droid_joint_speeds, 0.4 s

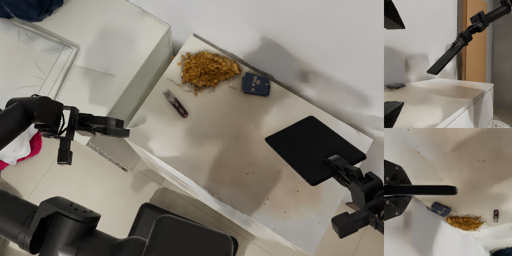R joints -7 -118 22 -114 -3 -32 13, 420 -283 213, 46 54 -71, 48 52 71, 15. L joints -14 84 -45 -88 -66 -50 66, 312 275 121, 28 -96 0, 0 0 -100, 103. Camera 150 10 1200, 21 9 -97, 38 -93 0

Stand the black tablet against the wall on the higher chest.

[0.29, -0.36, -0.54, -0.27, -0.81, 0.82, 0.55, 1.00, 0.00, 0.00, 0.00, 0.00, 0.00, 0.00, 0.00, 0.00]
